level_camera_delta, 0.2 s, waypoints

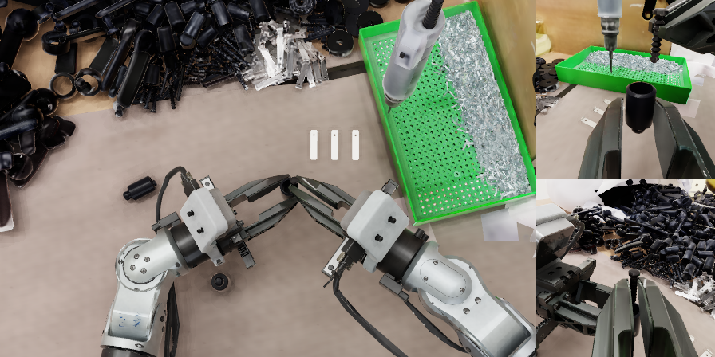R -8 722 156, -81 7 59, 59 2 81, 5. L -24 772 163, 88 1 48, 48 -4 -88, 19. Camera 852, -6 97 22, 100 6 0

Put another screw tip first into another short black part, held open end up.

R493503502501500500495 L501500501501500500481
